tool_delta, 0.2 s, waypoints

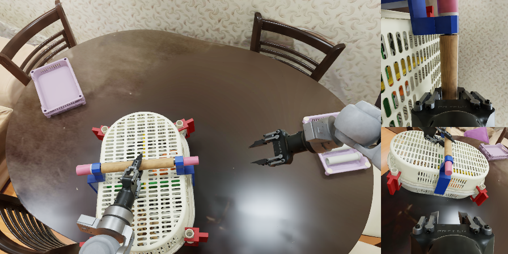R 177 765 382, -65 74 14, -9 -26 96, 42. L -148 806 385, 17 26 95, -2 -96 27, 30. Camera 1026, 0 85 53, 100 0 0

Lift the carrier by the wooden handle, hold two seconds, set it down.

R500501500500501501502 L499525494499501500470
